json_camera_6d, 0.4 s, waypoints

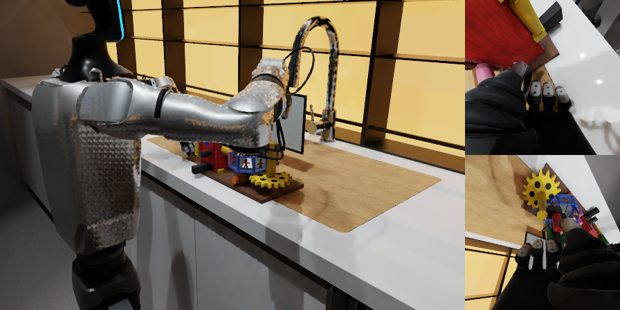R 62 -58 846, -25 86 44, -31 36 -88, 14, tips -4 -81 140, -3 -111 141, 3 -82 91, 19 -84 92, 32 -91 85. L -69 -3 1063, 61 60 -52, 9 59 80, 0, tips 1 95 132, 0 111 134, 6 89 85, 19 95 85, 32 100 78. Camera 378, 0 -94 -33
{"right": {"position": [0.062, -0.058, 0.846], "rotation": [0.916, 0.361, -0.177, -0.312, 0.361, -0.879], "gripper": 0.014, "thumb": [-0.004, -0.081, 0.140], "index": [-0.003, -0.111, 0.141], "middle": [0.003, -0.082, 0.091], "ring": [0.019, -0.084, 0.092], "little": [0.032, -0.091, 0.085]}, "left": {"position": [-0.069, -0.003, 1.063], "rotation": [-0.784, 0.540, -0.308, 0.094, 0.593, 0.799], "gripper": 0.000, "thumb": [0.001, 0.095, 0.132], "index": [0.000, 0.111, 0.134], "middle": [0.006, 0.089, 0.085], "ring": [0.019, 0.095, 0.085], "little": [0.032, 0.100, 0.078]}}

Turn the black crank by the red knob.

{"right": {"position": [0.063, -0.051, 0.833], "rotation": [0.905, 0.378, -0.194, -0.330, 0.337, -0.882], "gripper": 0.000, "thumb": [-0.004, -0.081, 0.140], "index": [-0.003, -0.111, 0.141], "middle": [0.003, -0.082, 0.091], "ring": [0.019, -0.084, 0.092], "little": [0.032, -0.091, 0.085]}, "left": {"position": [-0.069, -0.003, 1.063], "rotation": [-0.784, 0.539, -0.307, 0.095, 0.594, 0.799], "gripper": 0.000, "thumb": [0.001, 0.095, 0.132], "index": [0.000, 0.110, 0.134], "middle": [0.006, 0.089, 0.085], "ring": [0.019, 0.095, 0.084], "little": [0.032, 0.100, 0.078]}}
